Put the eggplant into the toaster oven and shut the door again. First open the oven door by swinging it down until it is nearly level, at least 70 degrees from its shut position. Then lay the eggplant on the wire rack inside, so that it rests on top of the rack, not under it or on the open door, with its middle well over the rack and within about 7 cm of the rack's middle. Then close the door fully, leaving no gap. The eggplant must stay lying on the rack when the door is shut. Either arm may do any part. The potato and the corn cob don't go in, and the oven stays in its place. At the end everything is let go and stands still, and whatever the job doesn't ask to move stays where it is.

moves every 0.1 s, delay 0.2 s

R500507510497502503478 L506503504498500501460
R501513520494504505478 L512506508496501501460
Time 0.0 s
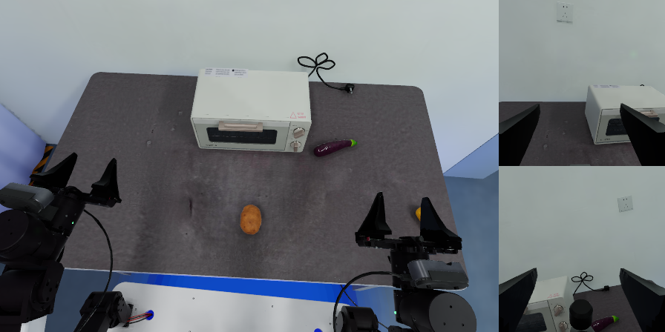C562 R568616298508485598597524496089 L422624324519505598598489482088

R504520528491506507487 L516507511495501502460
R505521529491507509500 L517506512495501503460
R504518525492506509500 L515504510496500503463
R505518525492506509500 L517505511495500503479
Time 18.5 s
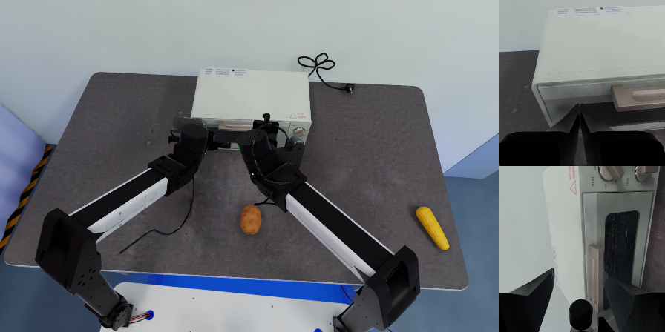C562 R509655360501547588490588453052 L468674378510548587599500489002

L501500508
L502500505
L501497496
L501494488
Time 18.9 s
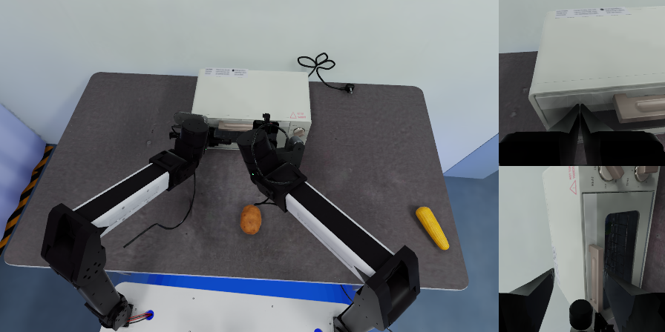C562 R509655360501547588490588453052 L469674380510548587599500488002

L501489479
L502484478
L500486480
L499492487
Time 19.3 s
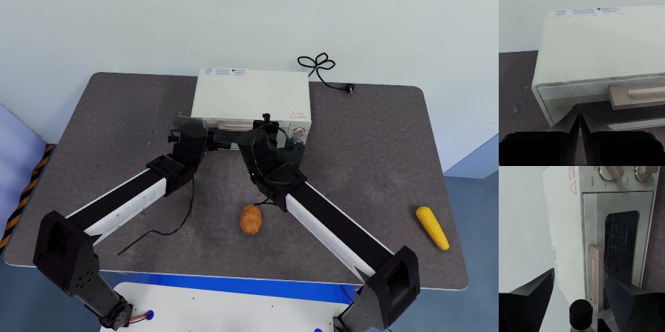C562 R509655360501547588490588453052 L469672375511548587599501487002

L499494490500499500538
L500494491500499500538
L501493491500499500525
L500493493500499499506
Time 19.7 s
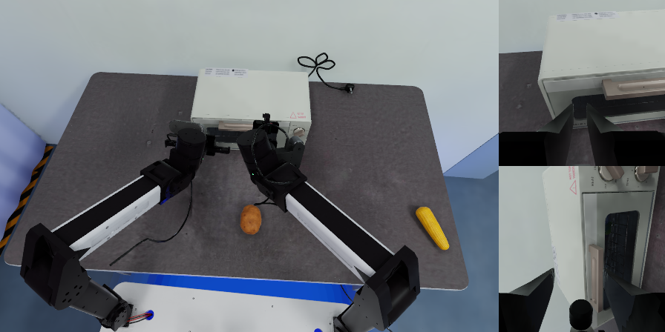C562 R509655360501547588490588453052 L468668370511548587599501487024

L500494493
L500495493
L501495493
L500495495
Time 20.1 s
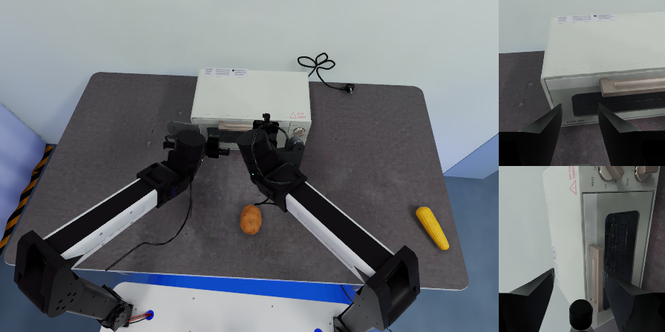C562 R509655360501547588490588453052 L468666367511548587599500488039

L500497498
L500498499
hold
hold
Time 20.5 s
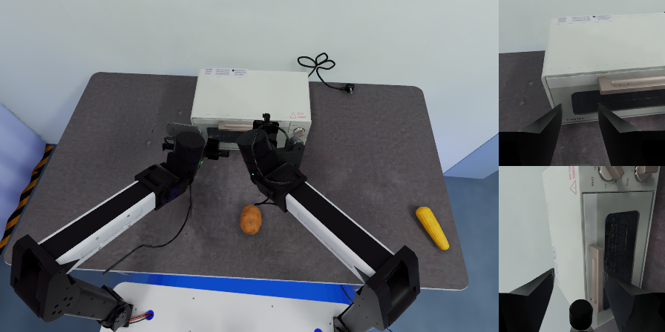C562 R509655360501547588490588453052 L468665365510548587599500488039

hold
hold
hold
hold
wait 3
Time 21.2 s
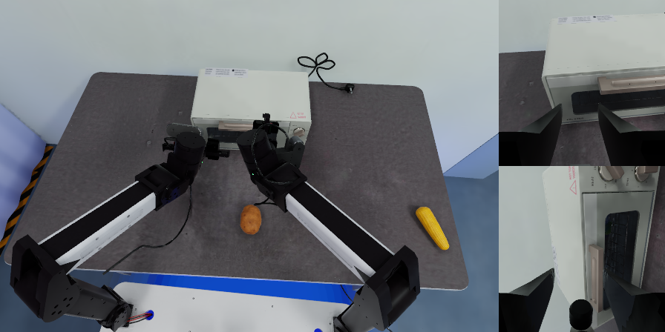C562 R509655360501547588490588453052 L468665365510548587599500488039

hold
hold
hold
hold
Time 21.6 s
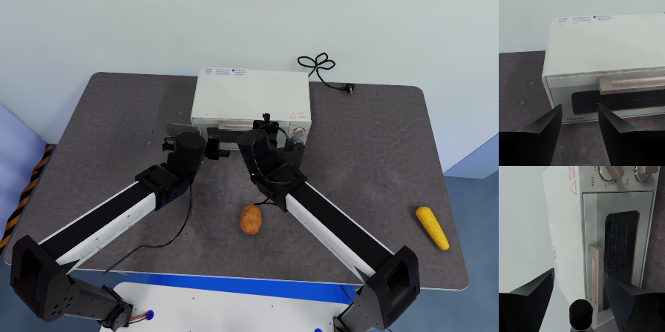C562 R509655360501547588490588453052 L469665365510548587599500488039

done
